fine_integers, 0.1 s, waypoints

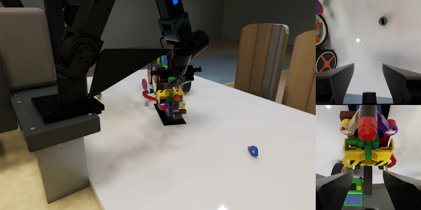R 383 -135 142, 32 60 -73, -89 45 -2, 44. L 250 278 212, 41 -2 -91, -80 48 -37, 49. Camera -146 -737 383, 56 74 -37, 79 -61 0
38259,-13532,14193,-12896,20879,4865,4439,24972,27837,21228,-14110,23809,-3253,4922

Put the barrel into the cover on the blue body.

36891,-16299,16092,-12095,22150,3759,4494,25676,27758,19955,-16033,22790,-4076,4916
